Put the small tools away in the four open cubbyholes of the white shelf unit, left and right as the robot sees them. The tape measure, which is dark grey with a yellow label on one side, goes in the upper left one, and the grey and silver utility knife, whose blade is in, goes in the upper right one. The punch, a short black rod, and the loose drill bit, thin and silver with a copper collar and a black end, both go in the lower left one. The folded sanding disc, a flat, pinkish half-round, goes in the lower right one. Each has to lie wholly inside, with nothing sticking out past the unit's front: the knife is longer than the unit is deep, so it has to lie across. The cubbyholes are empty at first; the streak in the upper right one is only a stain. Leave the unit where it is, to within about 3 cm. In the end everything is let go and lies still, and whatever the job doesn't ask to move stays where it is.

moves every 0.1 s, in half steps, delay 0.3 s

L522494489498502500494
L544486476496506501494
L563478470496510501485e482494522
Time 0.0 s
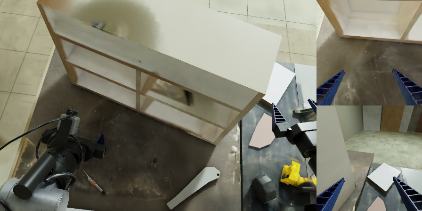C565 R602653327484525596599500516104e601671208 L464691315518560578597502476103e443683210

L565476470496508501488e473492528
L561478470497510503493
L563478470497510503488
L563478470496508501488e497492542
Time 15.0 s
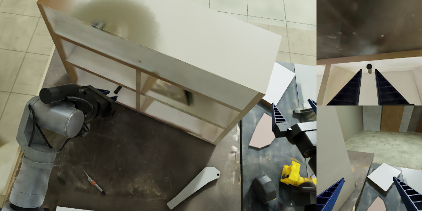C565 R602653327484525596599500516104e601671208 L478700344535577554416500554029e437668245

L471490453496516511500
L486494462496522511500
L489498459495530513500
L489496459493534514500
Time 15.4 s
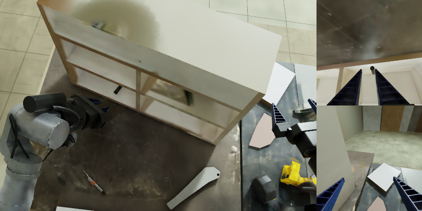C565 R602653327484525596599500516104e601671208 L474698334536580548422497562029e431668242

L493496459493536514500
L492498461494534511500
L493500459494534510500
L493498459494536510505
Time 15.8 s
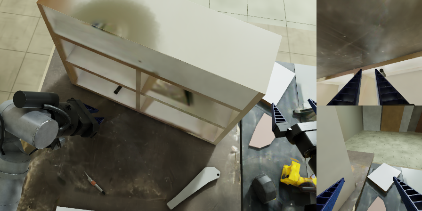C565 R602653327484525596599500516104e601671208 L472697326538585535440494580029e425665243

L492498461493538508505
L492498461493536506500e463462510
L491498459493536506500e459458509
L489500459495538505500
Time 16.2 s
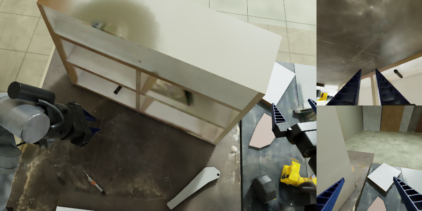C565 R602653327484525596599500516104e601671208 L471696317540589521464494593033e421660245

L491500457495538503500
L491500459494536501500
L493498459494536499500e475464507
L493498459495536497500e471458506
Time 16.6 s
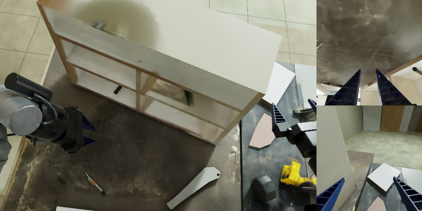C565 R602653327484525596599500516104e601671208 L469696308541591506491498600034e415653247

L487500460495536497500
L491500459495536495505
L492498461495536495505
L491498459494536493500e488472509
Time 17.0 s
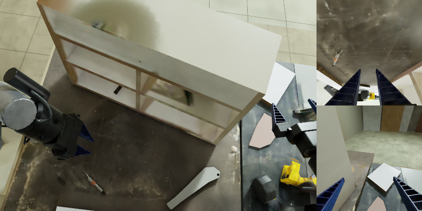C565 R602653327484525596599500516104e601671208 L468695299543590491519501598034e412648248

L493498460494534491500e483468508
L491502477497520497500
L496500480497516495500
L495498478498518492500
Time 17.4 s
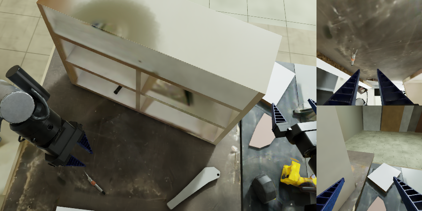C565 R602653327484525596599500516104e601671208 L467694290544587476544502590038e411645249

L496500480497518495500e489476504
L498500482497514495500e487468505
L494502493500506498500
L498502492500506498500
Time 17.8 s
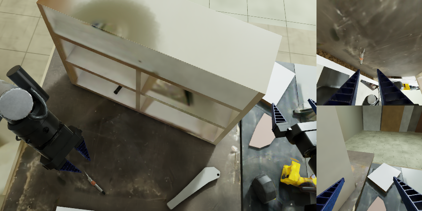C565 R602653327484525596599500516104e601671208 L466694286544584469556501583038e410642250

L498500490499510496500
L497500488497510497500e493476506
L499500488497510497500e491470506
L494502491500508498500
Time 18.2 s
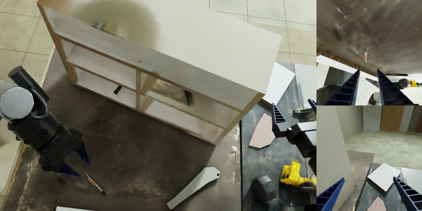C565 R602653327484525596599500516104e601671208 L465694284544583466561501579038e408638250

L499502496
hold
hold
hold
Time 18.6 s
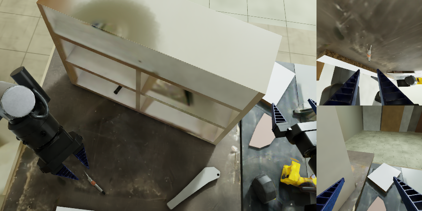C565 R602653327484525596599500516104e601671208 L465694282544582463565500576038e408636251

L502506500
L502510498
L503514495
L503514497e494486501
L505514497e494482501
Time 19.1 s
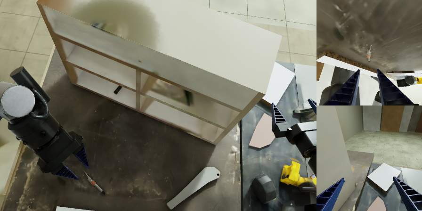C565 R602653327484525596599500516104e601671208 L465694282544582463565500576038e408635251

L500512498
L503512497
L503512497
L503514495
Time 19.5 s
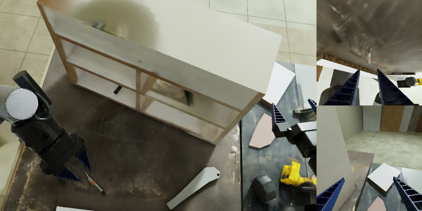C565 R602653327484525596599500516104e601671208 L466697281544582463565500576038e407634251

L503512495
L505512497e498492502
L505512497e498490502
L502512498
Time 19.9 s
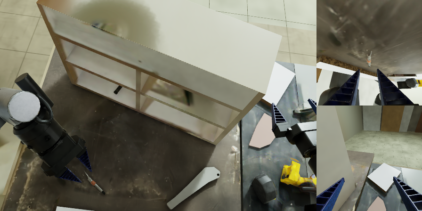C565 R602653327484525596599500516104e601671208 L466699281544582463565500576038e407635251

L502512498
L503512497
L503514497
L503514497
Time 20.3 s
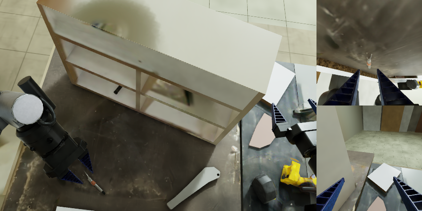C565 R602653327484525596599500516104e601671208 L467701280544582463565500576038e407634251

L503514497
L503514497
L503514497
L503514495
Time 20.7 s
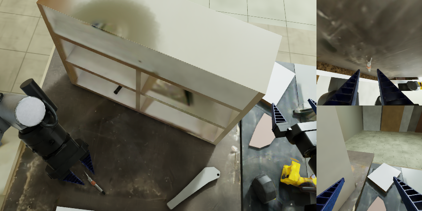C565 R602653327484525596599500516104e601671208 L468704280544582463565500576038e408635251

L502510498
L502510498
L502512500
L500510498
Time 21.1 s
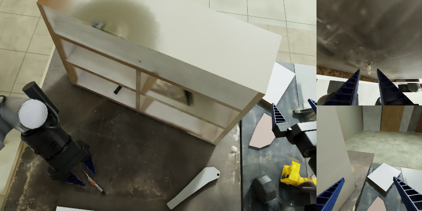C565 R602653327484525596599500516104e601671208 L468706279544582463565500576038e408636251

L500510500e498496502
L500512500
L500500500
hold
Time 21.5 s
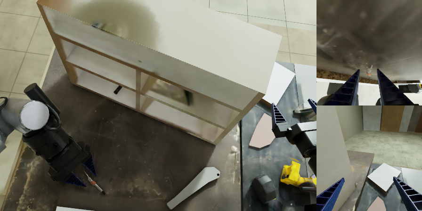C565 R602653327484525596599500516104e601671208 L469707279544581462565500576038e408637251

hold
hold
hold
L500500502500500498461
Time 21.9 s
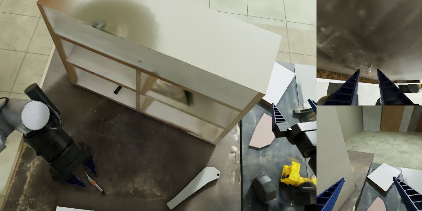C565 R602653327484525596599500516104e601671208 L469707279544581462565500576039e408636251

L500500502500500498461
L500500500500500500476
L502500500500500500492
L500500500500500500492
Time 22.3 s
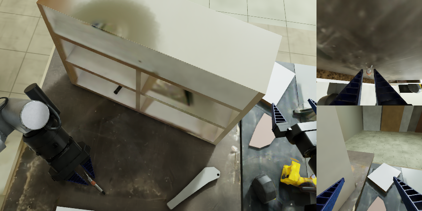C565 R602653327484525596599500516104e601671208 L469707279544581462565500576009e408636251

L500500500500500500492
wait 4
L498470500
L498442502500496502492
L498438521505484505492
L499454531506476509492
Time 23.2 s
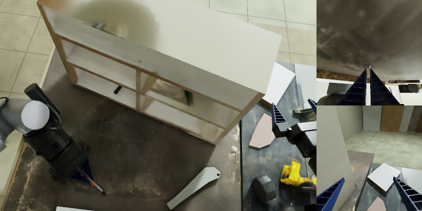C565 R602653327484525596599500516104e601671208 L469706278544581462565501576009e407635251

L498476537506470511492
L498490539506466511492
L496498538506466509492
L496500538506466507492
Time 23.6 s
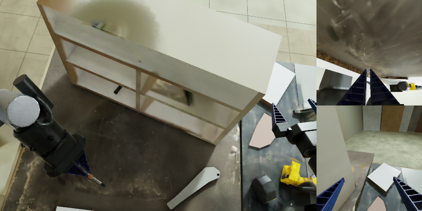C565 R602653327484525596599500516104e601671208 L468697284544585472551502586009e404629249

L496500538506466507492
L496500538505466505492
L496500538507464503492
L495500536507464503492
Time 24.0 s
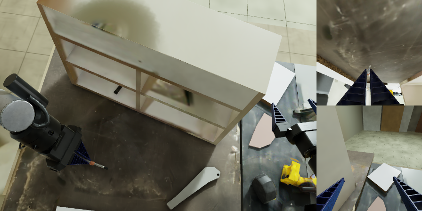C565 R602653327484525596599500516104e601671208 L467697293544589487527501596009e401626247

L495500536504466501492
L498500537504466499492e491504488
L496502538506464499492
L498500537507464496492
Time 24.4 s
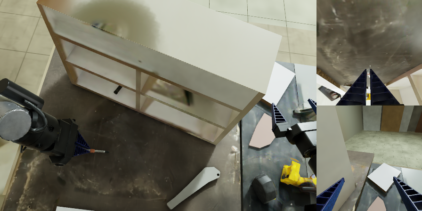C565 R602653327484525596599500516104e601671208 L466697301544590503500497600009e399624244

L495500536507466494492
L495500536505466495492
L495500536505466493492
L497502535506466490492
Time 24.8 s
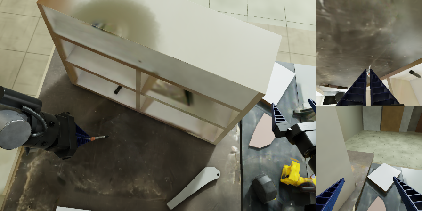C565 R602653327484525596599500516104e601671208 L465698310543588519474493596009e397625242

L495504534506466490492
L495504532506466490492
L495502534506468489492
L497504533505468487492e500524492
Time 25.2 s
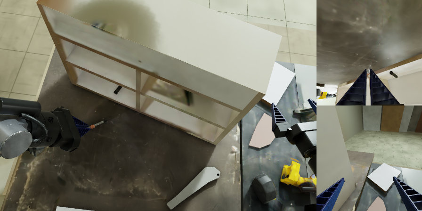C565 R602653327484525596599500516104e601671208 L464697318541585534449491585009e396625241

L499504535505468485492e500530492
L502500536506470482492
L505500552508470482492
L512504563506472480492
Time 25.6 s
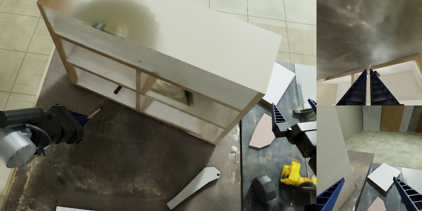C565 R602653327484525596599500516104e601671208 L463698326539579547429493570009e397629240

L511502541503484487492
L516498544501494496492
L527498558502496498492
L535500566
